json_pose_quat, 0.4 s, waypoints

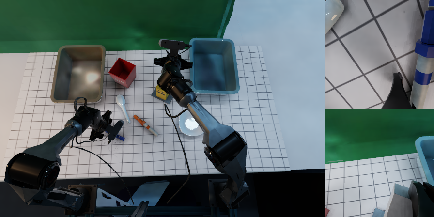R 520 -99 222, 78 -15 -60, -17 -99 2, 2. L 275 215 17, 0 0 -100, -88 48 1, 43. Camera 73 -32 878, 33 -2 -94, -3 -100 1
{"right": {"position": [0.520, -0.099, 0.222], "rotation": [0.047, 0.893, -0.070, 0.443], "gripper": 0.002}, "left": {"position": [0.275, 0.215, 0.017], "rotation": [0.001, 0.511, -0.859, -0.003], "gripper": 0.043}}

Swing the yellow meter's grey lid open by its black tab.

{"right": {"position": [0.547, -0.110, 0.210], "rotation": [0.030, 0.892, -0.056, 0.448]}, "left": {"position": [0.274, 0.215, 0.015], "rotation": [0.000, 0.511, -0.860, -0.002], "gripper": 0.042}}
